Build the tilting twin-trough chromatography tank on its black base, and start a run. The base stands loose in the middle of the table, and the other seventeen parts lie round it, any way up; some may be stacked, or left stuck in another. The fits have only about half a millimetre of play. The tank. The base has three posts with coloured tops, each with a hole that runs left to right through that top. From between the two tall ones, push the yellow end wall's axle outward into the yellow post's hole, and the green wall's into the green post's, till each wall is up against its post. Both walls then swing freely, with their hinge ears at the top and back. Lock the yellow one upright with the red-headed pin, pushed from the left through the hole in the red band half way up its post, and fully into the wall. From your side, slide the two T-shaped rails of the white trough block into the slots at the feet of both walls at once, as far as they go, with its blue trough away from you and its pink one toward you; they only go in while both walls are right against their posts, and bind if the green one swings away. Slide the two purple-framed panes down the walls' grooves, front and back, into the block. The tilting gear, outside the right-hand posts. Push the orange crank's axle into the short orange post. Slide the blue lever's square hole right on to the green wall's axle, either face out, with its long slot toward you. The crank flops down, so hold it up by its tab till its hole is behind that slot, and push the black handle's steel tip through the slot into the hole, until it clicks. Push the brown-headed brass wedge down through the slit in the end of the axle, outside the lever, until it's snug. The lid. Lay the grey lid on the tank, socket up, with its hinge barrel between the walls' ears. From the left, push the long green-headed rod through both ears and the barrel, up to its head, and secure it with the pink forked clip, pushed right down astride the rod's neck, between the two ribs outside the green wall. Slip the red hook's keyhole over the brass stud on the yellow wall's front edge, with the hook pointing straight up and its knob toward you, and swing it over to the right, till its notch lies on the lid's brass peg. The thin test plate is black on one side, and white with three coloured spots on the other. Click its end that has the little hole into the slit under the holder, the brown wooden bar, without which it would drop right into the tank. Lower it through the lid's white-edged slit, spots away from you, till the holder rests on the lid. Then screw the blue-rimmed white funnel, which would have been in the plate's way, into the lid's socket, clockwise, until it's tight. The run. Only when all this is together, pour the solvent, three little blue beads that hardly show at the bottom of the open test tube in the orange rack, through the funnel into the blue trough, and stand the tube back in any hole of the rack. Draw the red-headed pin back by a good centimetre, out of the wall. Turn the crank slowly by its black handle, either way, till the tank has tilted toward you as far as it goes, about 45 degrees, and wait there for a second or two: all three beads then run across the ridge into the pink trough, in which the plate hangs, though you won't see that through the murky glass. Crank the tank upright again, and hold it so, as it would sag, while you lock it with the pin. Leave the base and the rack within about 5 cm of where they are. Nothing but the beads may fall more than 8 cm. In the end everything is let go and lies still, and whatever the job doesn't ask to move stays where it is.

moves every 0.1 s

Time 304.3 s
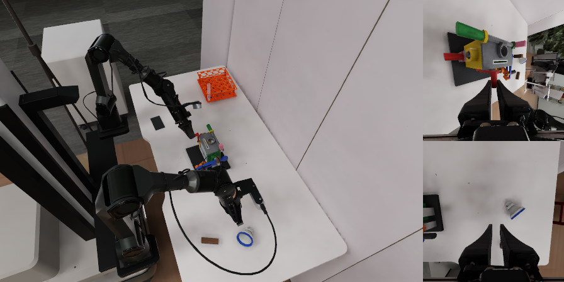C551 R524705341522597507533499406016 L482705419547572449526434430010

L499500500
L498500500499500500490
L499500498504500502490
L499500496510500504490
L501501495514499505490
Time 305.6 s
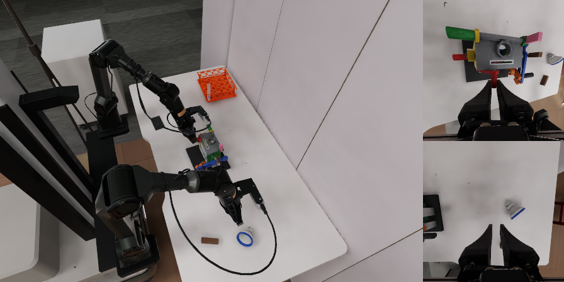C551 R524705341522597507533499406016 L484706415533593484535472411010

L499504496516500506490
L499504496516500506490
L499504497516500507490
L499504497516499507490
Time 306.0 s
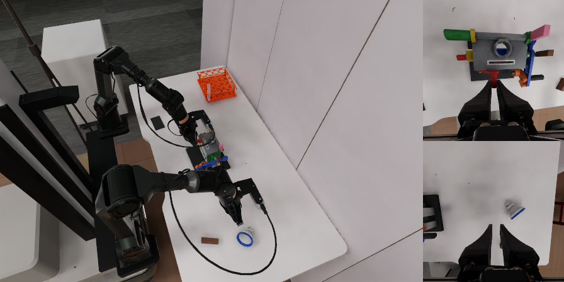C551 R524705341522597507533499406016 L485708414526596501537491407010

L499504497517499506490
L498504498517499506490
L498504498517500506490
L498503499511500505490
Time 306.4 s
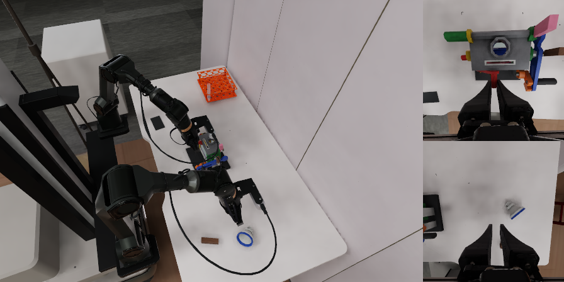C551 R524705341522597507533499406016 L485709412520597516537508407010

L497502500506500503490
L497501500503501501490
L497501500
L498501500
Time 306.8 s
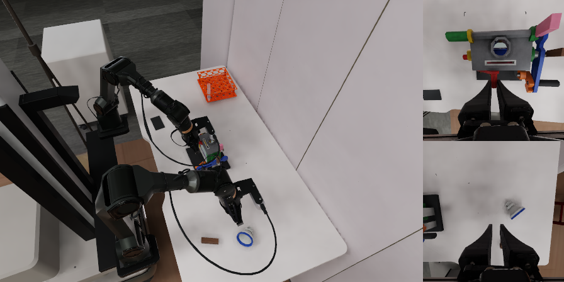C551 R524705341522597507533499406016 L485709412519596520538512408010

L498501500
L498501499
L498501499
L498501499
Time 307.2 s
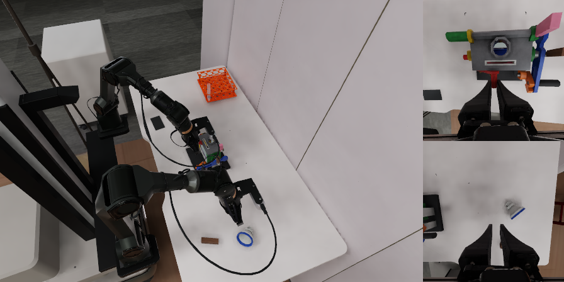C551 R524705341522597507533499406016 L485709412519596521538512408010

hold
hold
hold
L499501500500501501514
L499501500500501501509
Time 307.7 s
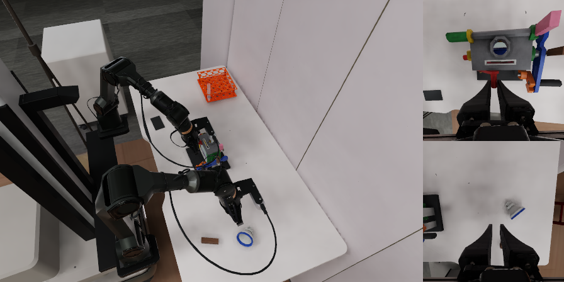C551 R524705341522597507533499406016 L485710412519596521536514408016

L499501500500500500506
hold
L501497501498497499500
L502496501499497499500
